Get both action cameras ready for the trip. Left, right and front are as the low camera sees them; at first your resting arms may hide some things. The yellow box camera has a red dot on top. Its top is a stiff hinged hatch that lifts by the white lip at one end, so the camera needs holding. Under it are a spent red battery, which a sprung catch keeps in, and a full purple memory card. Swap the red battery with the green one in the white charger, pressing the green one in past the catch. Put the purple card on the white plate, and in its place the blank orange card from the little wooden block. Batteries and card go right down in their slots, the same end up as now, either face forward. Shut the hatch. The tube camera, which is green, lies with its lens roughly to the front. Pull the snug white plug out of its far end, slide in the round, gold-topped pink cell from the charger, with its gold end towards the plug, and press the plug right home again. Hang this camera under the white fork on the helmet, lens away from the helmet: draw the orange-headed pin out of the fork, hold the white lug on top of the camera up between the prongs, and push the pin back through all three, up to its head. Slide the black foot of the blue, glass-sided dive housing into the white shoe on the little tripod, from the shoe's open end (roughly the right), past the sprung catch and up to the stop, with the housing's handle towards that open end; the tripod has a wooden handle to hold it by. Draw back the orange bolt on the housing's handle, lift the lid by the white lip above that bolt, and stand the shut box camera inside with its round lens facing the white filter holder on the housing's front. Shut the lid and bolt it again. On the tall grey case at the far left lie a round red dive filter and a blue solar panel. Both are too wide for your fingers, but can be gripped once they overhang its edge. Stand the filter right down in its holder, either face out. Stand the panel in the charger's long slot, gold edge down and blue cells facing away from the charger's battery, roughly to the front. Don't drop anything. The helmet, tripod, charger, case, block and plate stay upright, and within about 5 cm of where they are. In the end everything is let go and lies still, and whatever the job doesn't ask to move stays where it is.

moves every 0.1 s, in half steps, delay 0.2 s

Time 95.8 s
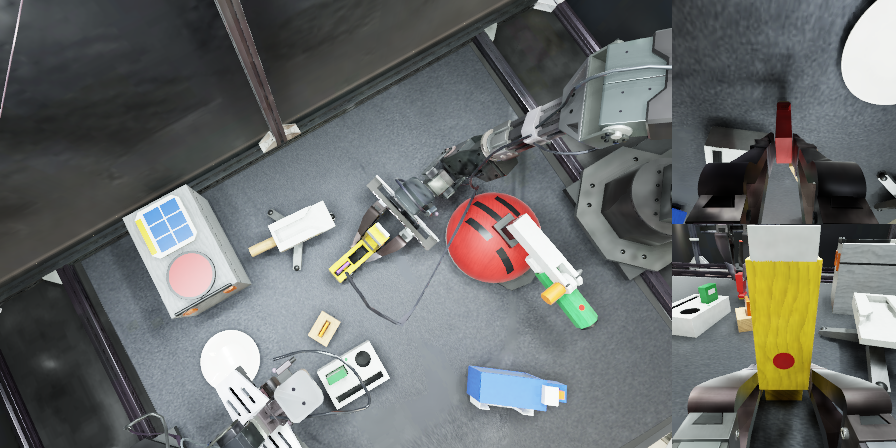C580 R513679270426516435566499425029 L487673220528593524435500576011

L497512493
L499508495
L498506496
L498504499
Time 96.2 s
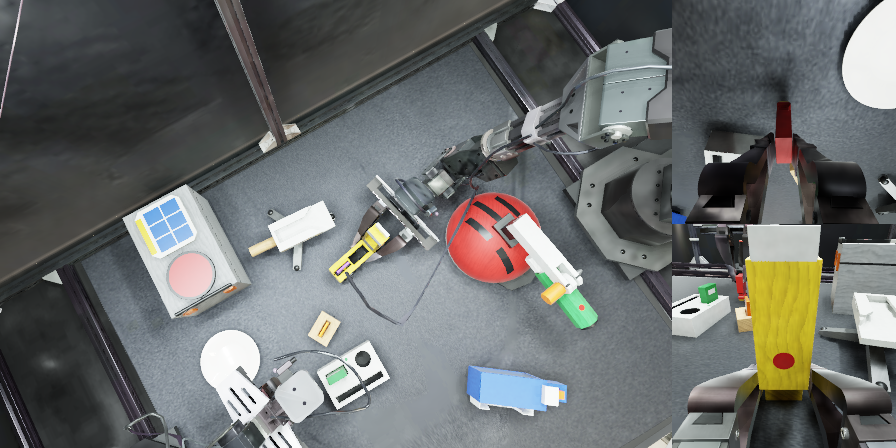C580 R513679270426516435566499425029 L486674220527594523435500576011

hold
hold
hold
hold
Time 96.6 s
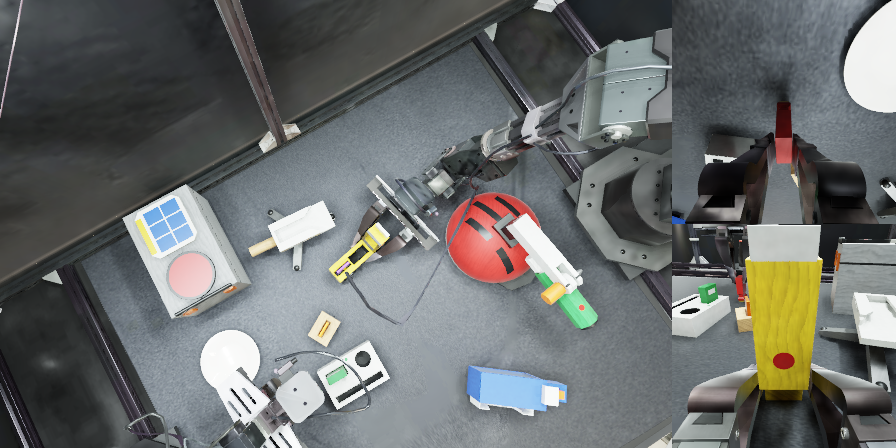C580 R513679270426516435566499425029 L486674219526594523435500576011

L499504502
L499510502
L499512502497500501490
L499508502
L497504501
hold
